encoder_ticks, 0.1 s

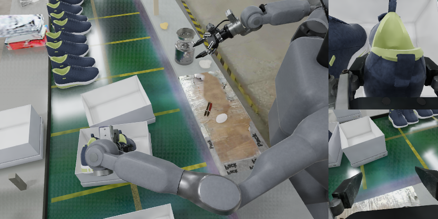R joints -144 25 107 135 87 -33 8, 422 -340 260, 77 20 -60, 26 -97 0, 88. L joints -13 -56 39 -48 -23 21 75, 652 188 130, 10 -57 -82, -96 -28 7, 65. Camera 367 700 1039, 13 -63 -76, -98 -20 0
411,2337,3267,3583,3042,1677,2144,88,1903,1415,2492,1499,1787,2284,2898,65

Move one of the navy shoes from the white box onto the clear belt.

411,2337,3267,3583,3042,1677,2144,88,1893,1423,2490,1489,1789,2294,2908,24
